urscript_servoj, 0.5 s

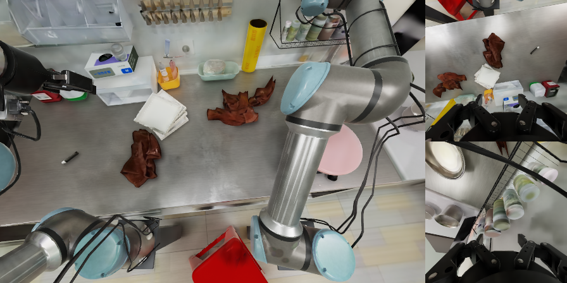R joints 80 -42 39 -122 -119 34, 908 -474 337, 40 -57 -72, 81 59 -2, 87. L joints 71 -126 113 -103 -82 -15, 376 357 415, 47 -1 -88, 3 100 1, 87. Camera 77 10 746, 43 1 -90, 1 -100 0
servoj([1.3877, -0.7289, 0.6789, -2.1329, -2.0818, 0.5849]) # right
rq_move(1) # right
servoj([1.2450, -2.2025, 1.9658, -1.8063, -1.4309, -0.2592]) # left
rq_move(0) # left

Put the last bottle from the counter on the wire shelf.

servoj([1.3353, -0.8720, 0.8715, -2.2089, -1.9111, 0.3896]) # right
rq_move(0) # right
rq_move(1) # left
